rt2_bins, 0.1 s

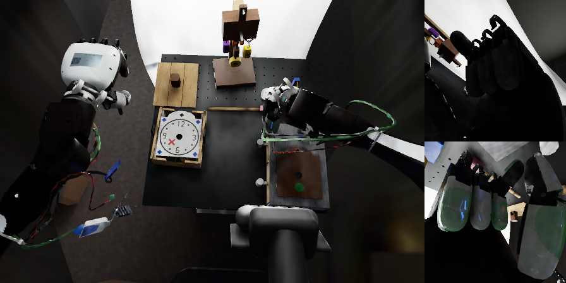R 433 -48 66, -31 50 -81, -91 10 41, 3, tips 40 86 65, 42 60 71, 23 76 1, 39 72 -12, 53 71 -25. L 444 293 248, 36 -55 -75, 92 10 37, 29, tips 33 -100 75, 36 -49 83, 15 -76 10, 30 -76 -4, 44 -76 -15. Camera 114 81 784, 36 2 -93, 6 -100 0

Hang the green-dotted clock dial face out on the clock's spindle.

0 114 124 130 116 112 134 185 128 130 129 128 126 129 128 128 128 128 128 128 128 128 128 128 128 128 128 128 128 165 128 128 128 128 128 128 128 128 128 128 128 128 128 128 128
